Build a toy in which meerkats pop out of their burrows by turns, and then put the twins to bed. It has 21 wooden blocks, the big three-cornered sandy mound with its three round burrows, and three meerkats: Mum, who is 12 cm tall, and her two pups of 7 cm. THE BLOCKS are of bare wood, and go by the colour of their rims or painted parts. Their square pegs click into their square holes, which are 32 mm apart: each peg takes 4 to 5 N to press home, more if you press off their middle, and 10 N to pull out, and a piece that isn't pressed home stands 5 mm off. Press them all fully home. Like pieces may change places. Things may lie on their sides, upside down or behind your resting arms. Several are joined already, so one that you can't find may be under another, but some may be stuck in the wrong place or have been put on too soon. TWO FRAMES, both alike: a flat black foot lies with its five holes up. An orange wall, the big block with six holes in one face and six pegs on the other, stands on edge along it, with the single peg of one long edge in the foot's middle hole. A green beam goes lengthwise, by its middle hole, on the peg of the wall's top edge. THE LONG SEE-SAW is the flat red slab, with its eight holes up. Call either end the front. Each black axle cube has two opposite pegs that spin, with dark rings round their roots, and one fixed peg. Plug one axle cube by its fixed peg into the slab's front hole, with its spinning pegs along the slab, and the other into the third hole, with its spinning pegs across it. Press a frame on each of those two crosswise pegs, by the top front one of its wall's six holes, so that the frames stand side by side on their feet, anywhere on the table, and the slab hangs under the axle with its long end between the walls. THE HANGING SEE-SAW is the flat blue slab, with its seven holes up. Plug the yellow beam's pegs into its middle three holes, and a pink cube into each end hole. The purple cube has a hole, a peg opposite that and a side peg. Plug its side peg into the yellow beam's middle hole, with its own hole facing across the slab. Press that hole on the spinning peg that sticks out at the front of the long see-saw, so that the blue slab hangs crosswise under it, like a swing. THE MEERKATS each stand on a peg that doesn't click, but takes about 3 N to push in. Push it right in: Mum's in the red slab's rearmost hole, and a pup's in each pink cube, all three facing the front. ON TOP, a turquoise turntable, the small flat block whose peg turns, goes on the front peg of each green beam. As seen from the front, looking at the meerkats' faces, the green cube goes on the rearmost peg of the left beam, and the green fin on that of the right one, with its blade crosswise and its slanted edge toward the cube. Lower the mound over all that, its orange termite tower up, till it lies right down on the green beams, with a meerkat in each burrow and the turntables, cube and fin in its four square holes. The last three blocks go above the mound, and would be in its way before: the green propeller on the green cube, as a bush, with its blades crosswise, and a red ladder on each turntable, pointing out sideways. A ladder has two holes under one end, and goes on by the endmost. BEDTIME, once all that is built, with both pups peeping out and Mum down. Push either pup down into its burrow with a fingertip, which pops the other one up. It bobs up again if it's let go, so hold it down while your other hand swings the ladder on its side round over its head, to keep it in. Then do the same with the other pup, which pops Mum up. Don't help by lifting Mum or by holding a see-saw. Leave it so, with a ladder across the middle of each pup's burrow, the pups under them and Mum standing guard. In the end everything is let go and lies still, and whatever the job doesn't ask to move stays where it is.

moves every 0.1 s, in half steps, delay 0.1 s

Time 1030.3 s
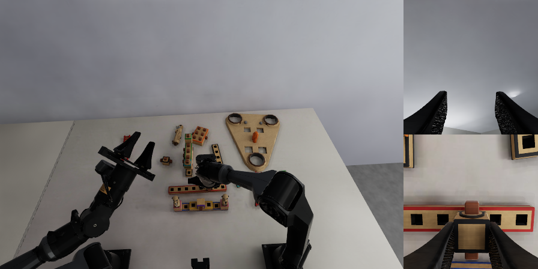C553 R505710345501597524600498505031 L462613335543474587446416501046

hold
hold
hold
hold
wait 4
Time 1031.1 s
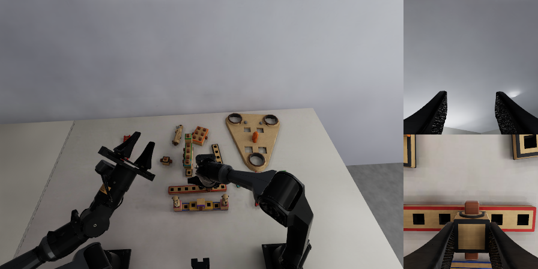C553 R504709345500597524600499505031 L462613335543474587446416501046

hold
R499502502502500501490
R500502503504498501490
R500506503
R503510502
R505510504
R506512502
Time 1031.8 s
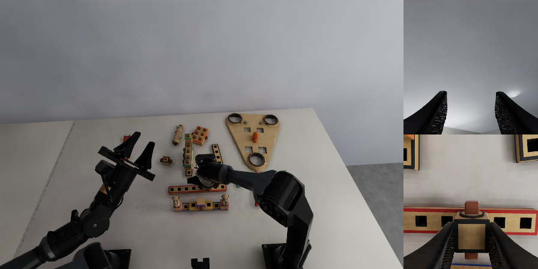C553 R504710345499597525600500506031 L462613335543474587447416501046

R504510501
R506508499
R506508499
R507508500
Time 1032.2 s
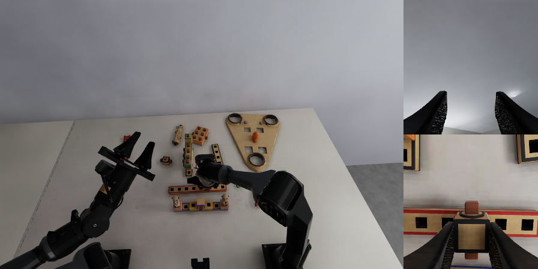C553 R503710346498597526600500506031 L462613335543474587447416501046

R507508500
R506508499
R507508497
R507508497
R508508499
R508508499
R507508497
R507508497
R507508497
R511506495498502496490
R516502492497502493490
R516502492497500493490
R516502492497502493490
R514502491
R514502491
R513502489
R511504491
R510504493
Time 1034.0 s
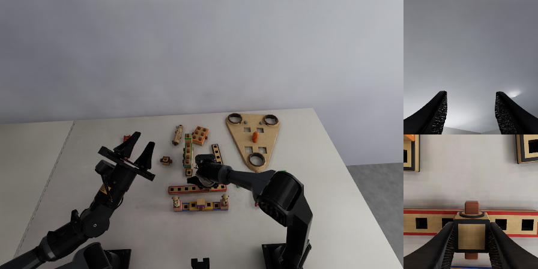C553 R503710346499597526600500505031 L462613335543474587447416501046

R510504493
R509504494
R508506496
R508506496
R508506496
R508506496
R508506496
R508506496
R508506496
R508506496
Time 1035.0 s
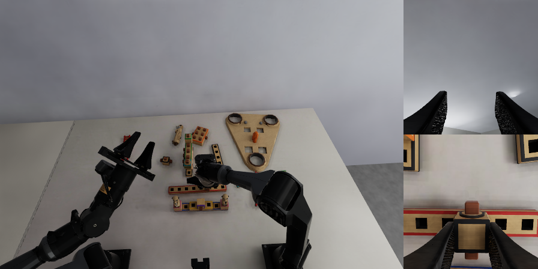C553 R503710346499597526600499505031 L462613335543474587447416501046

R508506496
R508506496
R508504496
R508506496
R508506496
R508506496
R508506496
R512502494
R516498492501500496490
R515498489
R515498489
R511498491
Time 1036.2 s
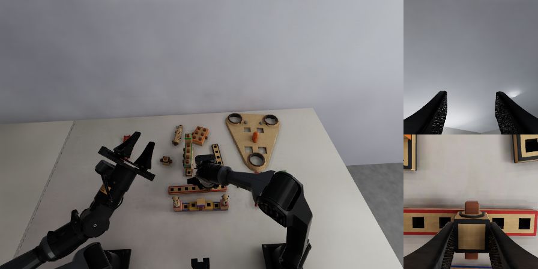C553 R504710345500596527600498506031 L462613335543474587447416501046

R509498491
R506498495
R505498496
R504500495
R502500497
R501502498
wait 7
R498496499 L505516506497500508500
R496490502502500504490 L509532514494498515500
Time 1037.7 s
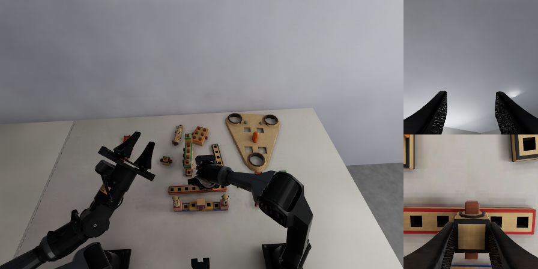C553 R504710345501596527600497505031 L462613335543474587447416501046

R494488501501502506490 L514556525489496529500
R492486501503502507490 L517574534485496538500
R493486500503502507490 L519590538480496542500
R493486500503502507490 L521600540477498542500
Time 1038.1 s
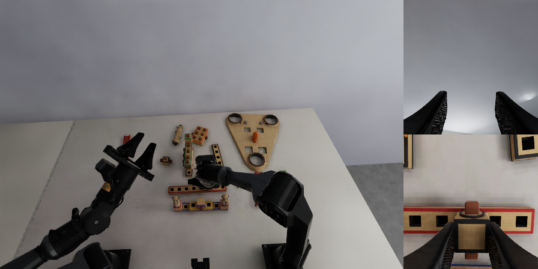C553 R505710345502596527600497505031 L463618337544483588459409503046

R492486501503502507490 L515576528482500532500
R492486501503502507490 L510578527482500532500
R492486501503500507490 L510586527480502535500
R492486501503500507490 L508574523483502527500
